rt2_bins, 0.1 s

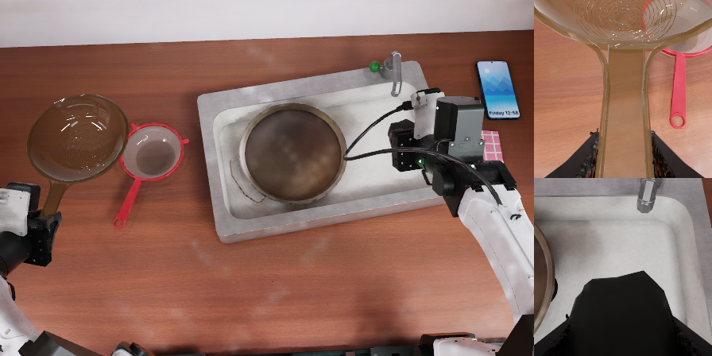R 394 -234 168, 67 8 -74, 12 -99 1, 47. L 263 410 162, 70 -18 -69, -22 -98 3, 24. Camera 19 34 909, 38 -1 -93, -4 -100 -1

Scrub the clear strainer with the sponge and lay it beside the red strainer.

0 128 128 128 128 127 128 239 127 136 127 129 128 131 255
